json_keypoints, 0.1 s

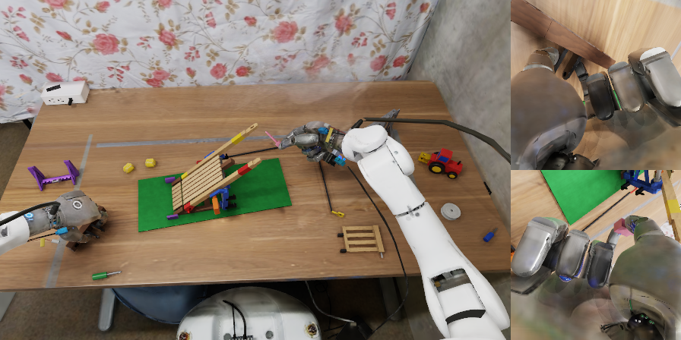R 607 -111 166, 0 85 -53, -71 37 60, 11, tips -39 -155 236, -39 -176 238, -19 -147 138, 2 -149 134, 22 -157 126. L 450 415 24, 13 27 -95, 89 -46 -1, 23, tips -71 152 225, -71 185 226, -35 155 127, -17 158 124, 2 165 116. Camera 33 -8 896, 56 -3 -83, -6 -100 0
{"right": {"points": [607.2, -212.5, 230.2, 617.9, -116.8, 156.9, 595.6, -105.1, 175.6], "thumb": [-39.2, -155.2, 235.5], "index": [-39.4, -175.5, 237.6], "middle": [-18.6, -147.5, 138.3], "ring": [2.3, -149.2, 133.7], "little": [22.3, -156.6, 126.0]}, "left": {"points": [434.5, 382.3, 138.4, 468.9, 404.6, 23.6, 430.8, 424.5, 24.1], "thumb": [-70.8, 152.3, 224.9], "index": [-70.6, 185.5, 225.7], "middle": [-35.1, 155.0, 127.3], "ring": [-16.7, 158.2, 123.7], "little": [1.6, 164.7, 116.3]}}

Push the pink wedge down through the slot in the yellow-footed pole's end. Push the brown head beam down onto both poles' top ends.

{"right": {"points": [607.2, -212.4, 230.0, 613.8, -114.5, 160.2, 599.6, -107.1, 172.2], "thumb": [-39.2, -155.1, 235.5], "middle": [-18.6, -147.4, 138.3], "ring": [2.2, -149.3, 133.6], "little": [22.3, -156.7, 125.9]}, "left": {"points": [438.3, 378.3, 178.5, 463.6, 405.1, 63.8, 445.8, 414.2, 63.8]}}
